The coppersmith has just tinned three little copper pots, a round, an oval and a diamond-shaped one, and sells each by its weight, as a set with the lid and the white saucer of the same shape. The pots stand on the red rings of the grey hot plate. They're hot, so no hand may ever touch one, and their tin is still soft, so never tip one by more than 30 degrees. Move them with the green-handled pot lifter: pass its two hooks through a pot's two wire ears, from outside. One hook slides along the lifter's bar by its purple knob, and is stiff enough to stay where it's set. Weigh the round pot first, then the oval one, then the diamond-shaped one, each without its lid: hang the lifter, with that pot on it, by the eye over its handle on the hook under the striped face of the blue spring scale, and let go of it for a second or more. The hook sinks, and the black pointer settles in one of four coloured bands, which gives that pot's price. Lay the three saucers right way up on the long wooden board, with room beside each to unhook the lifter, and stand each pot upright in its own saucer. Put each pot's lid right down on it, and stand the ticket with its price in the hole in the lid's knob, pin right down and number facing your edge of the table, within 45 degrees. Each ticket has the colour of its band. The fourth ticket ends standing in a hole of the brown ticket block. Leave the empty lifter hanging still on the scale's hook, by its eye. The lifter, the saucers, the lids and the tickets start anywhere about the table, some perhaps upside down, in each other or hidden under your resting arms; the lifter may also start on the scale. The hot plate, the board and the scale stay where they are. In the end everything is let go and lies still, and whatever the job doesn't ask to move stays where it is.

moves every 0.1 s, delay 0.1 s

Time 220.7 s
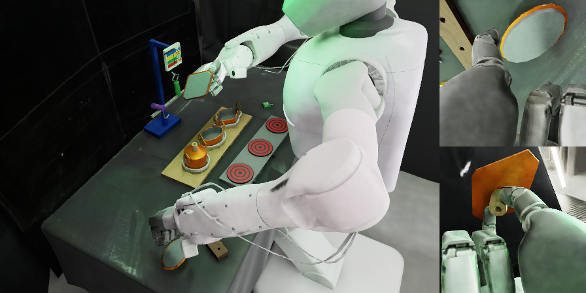C543 R483638471491475404571431511017e580626556 L464698370488597481411498545092e541598334

L501502495e500499500
hold
hold
hold
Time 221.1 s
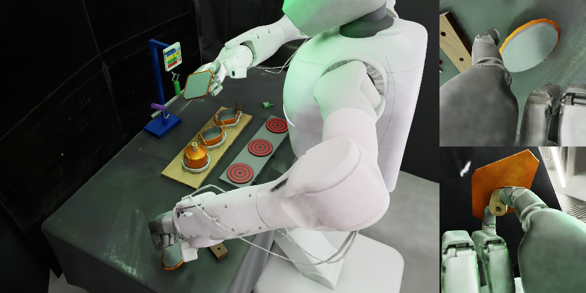C543 R483638471491475404571431511017e580626556 L464698367488597478411500546092e541597334

hold
R500501500501500501490e500499500
R501503500503500502490e500499500
R502505500505499504490e500498501
R503508499508498505490e499496501
R503510499511498507490e499494501
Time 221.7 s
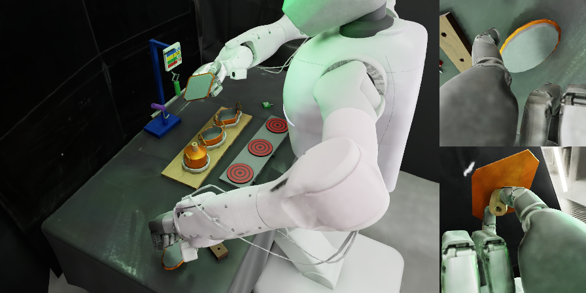C543 R483640471493481402574433508017e579625556 L464698367488597478412500547092e541597334

R504512500513498509490e499493502
R505513501514497511490e500492502
R505515502516497512490e499491502
R506517503518496513490e499490503
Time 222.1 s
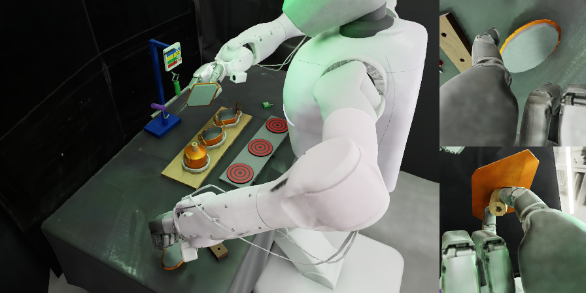C543 R485646471498501400582443498017e579622557 L464698367488597478412500547092e541597334

R507518504519495514490e500490503
R507519506520494515490e500489502
R507520508520493515490e499488502
R508521510521491516490e500488502
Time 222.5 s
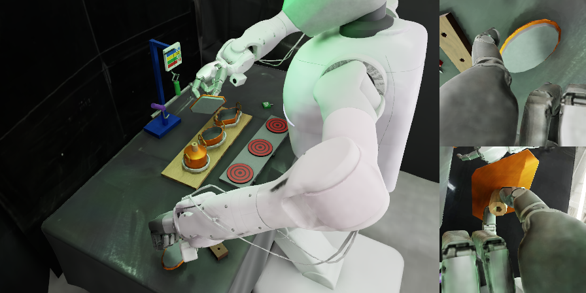C543 R488654473503531405593464491017e579618558 L464698367488597478412500547092e541597334

R508521512522490516490e500488502
R508521514522490516490e501487503
R508522516523489516490e501487503
R509522518523488515490e501487502
